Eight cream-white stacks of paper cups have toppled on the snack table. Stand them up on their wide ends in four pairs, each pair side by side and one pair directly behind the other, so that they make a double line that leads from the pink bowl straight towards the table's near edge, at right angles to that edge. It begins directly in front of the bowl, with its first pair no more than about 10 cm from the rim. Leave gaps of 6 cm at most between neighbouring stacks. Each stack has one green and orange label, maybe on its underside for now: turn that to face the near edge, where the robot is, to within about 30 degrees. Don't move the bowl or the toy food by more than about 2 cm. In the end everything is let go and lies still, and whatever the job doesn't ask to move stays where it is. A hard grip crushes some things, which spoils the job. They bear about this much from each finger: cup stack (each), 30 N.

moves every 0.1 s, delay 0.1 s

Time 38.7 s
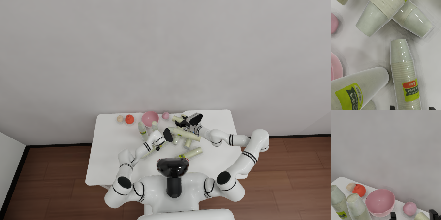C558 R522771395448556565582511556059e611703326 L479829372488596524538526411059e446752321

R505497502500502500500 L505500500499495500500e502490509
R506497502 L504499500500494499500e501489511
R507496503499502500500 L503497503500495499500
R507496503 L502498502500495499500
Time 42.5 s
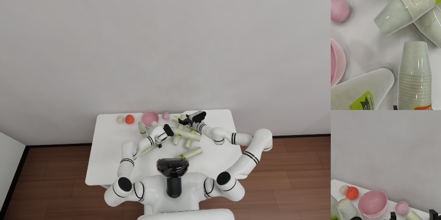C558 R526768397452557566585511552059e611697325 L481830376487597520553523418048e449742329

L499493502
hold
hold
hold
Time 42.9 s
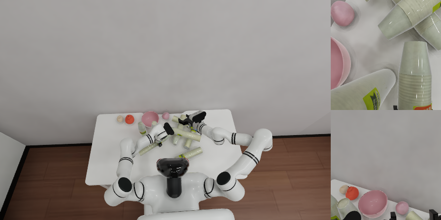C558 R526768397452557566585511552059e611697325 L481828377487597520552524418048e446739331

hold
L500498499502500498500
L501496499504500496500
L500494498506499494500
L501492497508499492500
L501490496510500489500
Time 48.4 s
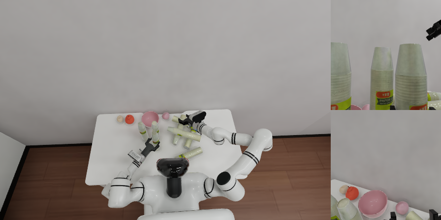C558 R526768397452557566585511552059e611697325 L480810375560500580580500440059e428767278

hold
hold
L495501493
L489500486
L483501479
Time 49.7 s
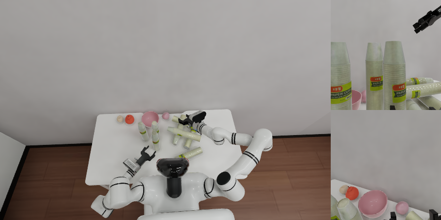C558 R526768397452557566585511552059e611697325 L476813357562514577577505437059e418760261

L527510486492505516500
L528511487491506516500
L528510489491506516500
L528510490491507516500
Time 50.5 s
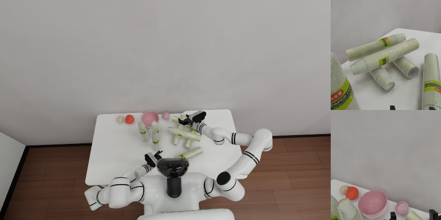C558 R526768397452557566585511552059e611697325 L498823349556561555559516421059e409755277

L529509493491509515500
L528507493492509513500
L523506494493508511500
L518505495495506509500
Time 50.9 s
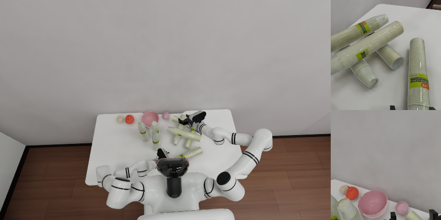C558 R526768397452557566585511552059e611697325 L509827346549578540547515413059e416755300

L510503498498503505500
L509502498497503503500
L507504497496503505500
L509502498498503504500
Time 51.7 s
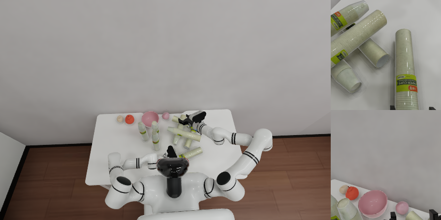C558 R526768397452557566585511552059e611697325 L515829344541586529538513408059e428752315

L505502499
L502501500
hold
hold
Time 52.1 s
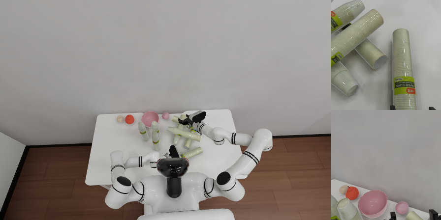C558 R526768397452557566585511552059e611697325 L517830344540587528537512408059e431752317

hold
L503506502
L507511503
L510518505
L512522507
L511522507
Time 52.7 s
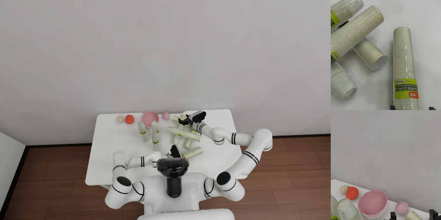C558 R526768397452557566585511552059e611697325 L520837346540587528537512408059e435753317

L511520505e517501504
L509517504e515499505
L507514504
L505510503
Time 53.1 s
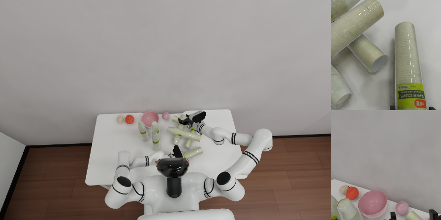C558 R526768397452557566585511552059e611697325 L523844349540587528537513408059e440754318

L504507501
L502503500499500501494
L501501499499500501494
L500500500500500500488
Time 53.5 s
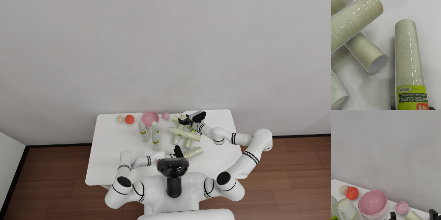C558 R526768397452557566585511552059e611697325 L524846349539588527537512408054e442755318

L500500500500500500488
L500500500500500500488
L500500500500500500488
L500500500500500500488
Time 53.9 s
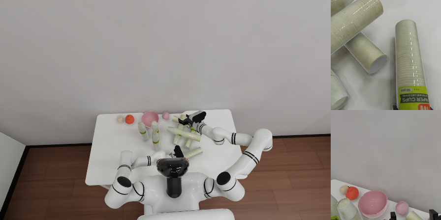C558 R526768397452557566585511552059e611697325 L524846349539588527537512408049e442754318

L500500500500500500504
hold
L500493500
L500485500
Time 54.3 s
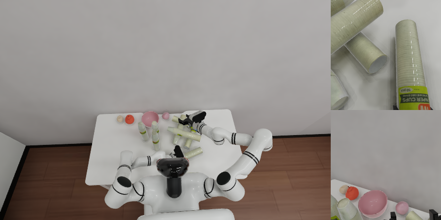C558 R526768397452557566585511552059e611697325 L524845348539588527537512408049e442754319

L500474502
L500467502
L501464502e495481517
L501464502e496480517
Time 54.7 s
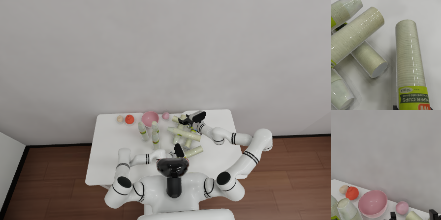C558 R526768397452557566585511552059e611697325 L524833348539588527538511408049e440750322

L500479503
L500493503
hold
hold
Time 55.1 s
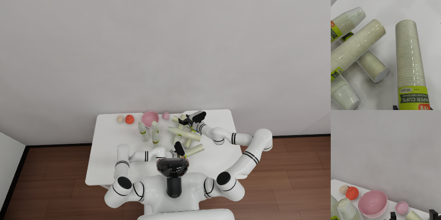C558 R526768397452557566585511552059e611697325 L525828349539588527537512408049e439746325

hold
L494498503502503500500
L488497504504505500500
L480497505505507501500
L475497506506510501500
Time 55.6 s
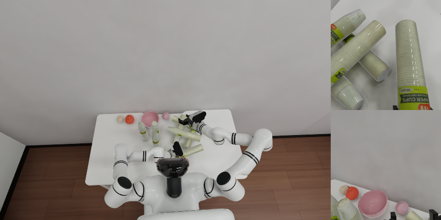C558 R526768397452557566585511552059e611697325 L520827350541587528530517406049e433744325

L469495508508512502500
L465495508510513502500
L478496505506508501500
L476496504506508502500
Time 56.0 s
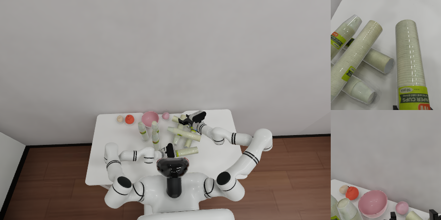C558 R526768397452557566585511552059e611697325 L508825353543585531514528405049e421739323

L472493505510513502500
L476497505507507502500e476495487
L476496503508507502500e477499483
L473493502512511502500
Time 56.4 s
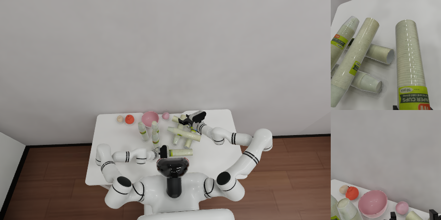C558 R526768397452557566585511552059e611697324 L500822354546582535498540408049e412735319

R503501501500499500500 L465494503514511504500
R506501501500498499500 L466493501514510505500
R510502502499497498500 L468492499514510505500
R511503502499497497500 L469493498514509505500
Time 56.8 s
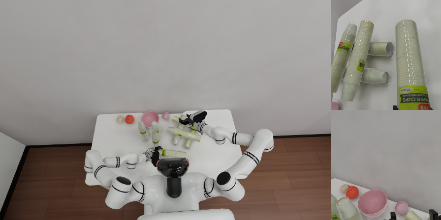C558 R528768397450558565583511554059e612695323 L486819355546577545480558421049e401732308

R514502504499496497500 L470493497515508506500e477503458
R515504502499495497500 L471493496515508507500e480504455
R520504504500494496500 L473493496514506507500
R520507502500493496500 L473493497515506508500
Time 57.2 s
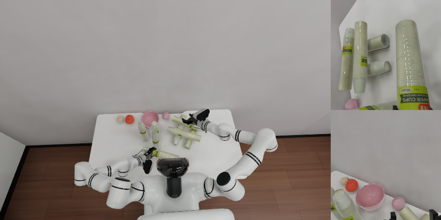C558 R534770398448561560579507561059e612690321 L474816354544571556464571439049e394732291

R524509503502493496500 L474493496515506509500
R525513501503492496500 L474493496515505510500
R527518499504493496500 L477493497514504510500
R527519498505493496500 L478493497513504511500
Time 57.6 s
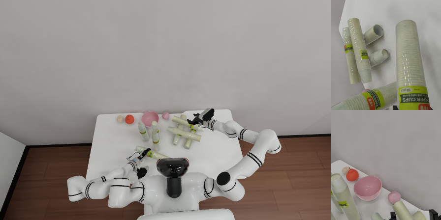C558 R544775399446561557572498570059e615691318 L464812353539563567448575459049e391733276

R523521496505493497500 L481492499513504512500
R521522495506494497500 L483492500513503512500
R517523493506496496500 L486491503512503513500
R515522493507497495500 L487491504512502514500
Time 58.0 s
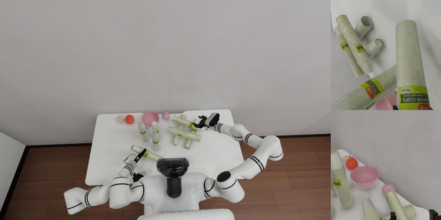C558 R553784397444559558564487575059e620701313 L456809353531557576432569476049e393734265

R511522493507498494500 L491489507511502515500
R509523493505500494500 L493491507509502515500
R503521492505501493500 L497488512509503515500
R502521492505501492500 L499487514508503516500
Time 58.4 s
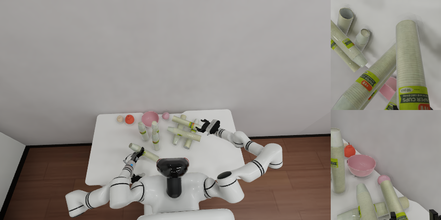C558 R558793395450559563561473574059e623711308 L452805356521552583416552489049e394736265

R500521492503501492500 L502486516507502516500
R500520495503501491500 L505486518506502516500
R499519497503500491500 L507487519505502515500
R499519498501501491500 L508488519505502515500e514521519
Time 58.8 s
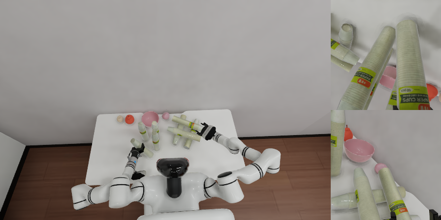C558 R558801393458562567557461572059e623719306 L452800364511549586404529496049e397742273

R501520500500500490500 L508490517504502514500e516521517
R500519502500498490500e493508512 L508491517502501512500
R504519506498498491500 L508494516502501511500
R506519508496498491500 L508496514502501509500
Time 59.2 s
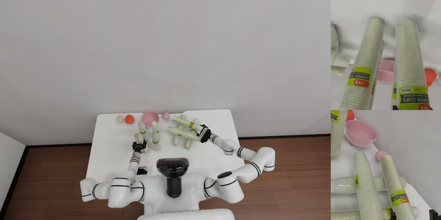C558 R559809394467568566551454573059e620722311 L455796370503548588400509499049e402749281

R507517511497496491500 L505504511501500507500
R506514510497496493500 L504507508501500505500
R505511508497497495500 L503507505501501504500
R503507506498497496500 L502507503
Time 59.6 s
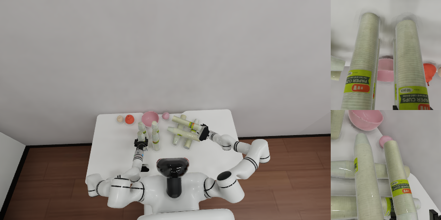C558 R562815398471574561542452577059e615718320 L456799374500547588400500500050e406752285

R502506505498498497500 L502508501e504506493
R501505504498498498500 L502508500e504506491
R501505504499498498500e496501505 L500508500
R502505503499498498500e497502503 L499507500
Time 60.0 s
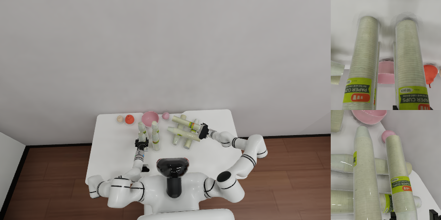C558 R564817400473576559537452579059e612716324 L456802374500547588400500500050e407754284

R501504503498500499500 L500507500
R501504504499499498500 L501508500
R499503502 L501504500
hold
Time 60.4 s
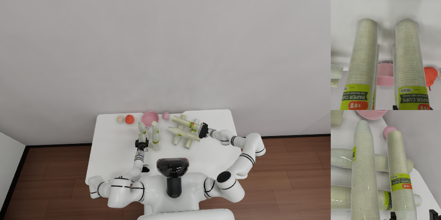C558 R564819401474577558536452580059e611716325 L456805374500547588400500500050e407754284

hold
hold
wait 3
R500501502499499503500 L501500500500500500514
R500503503498499505500 L500500500500500500511
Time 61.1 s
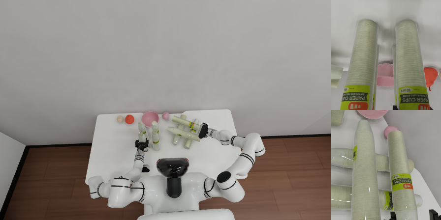C558 R563819401472577557536454581059e610716326 L456804374500547588400500500052e408754284

R501505506497498507500 L500501500500500500508
R499507507496497509500
R499510510497498507500
R497514510498497504500
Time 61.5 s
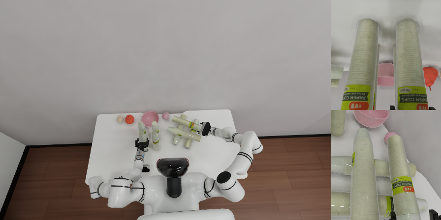C558 R563822404462577552539462584059e606718329 L457804374500547588400500500059e408754283

R492517511499498503500
R491519513 Le502503494
R491517510 Le502503494
R492514508
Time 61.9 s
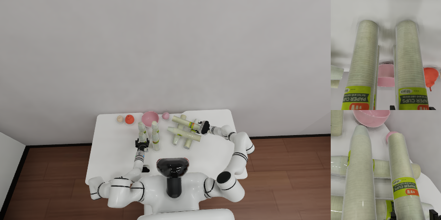C558 R559829409459576550538464585059e600726331 L457805374500547588400500500059e408755283

R495510507
R496507504
R499504502500500500494 L500498499
R500501501500500500494e502507495 L500498498
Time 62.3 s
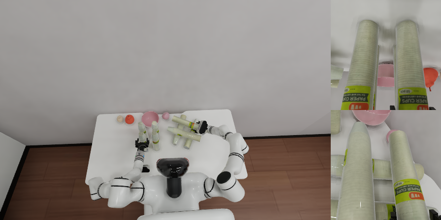C558 R558832411459576551538464585057e596730332 L457805374500547588400500500059e408755282

R500500500500500500488e504506494 L500497495
R500499501500500500488 L499497493
R500500500500500500488 L499496491
R500500500500500500488 L498495489
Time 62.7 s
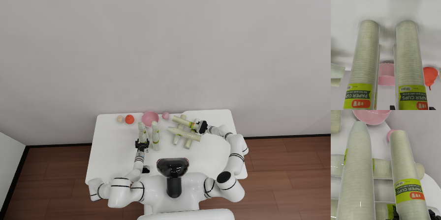C558 R558832411459576550537464585049e597731331 L457803372500547588400500500059e408755280

R500493500500501500488 L499494487e500501484
R500485500500500500504e512491496 L498494487e500501482
R501476501e515484497 L499495488
R501474503 L500495490
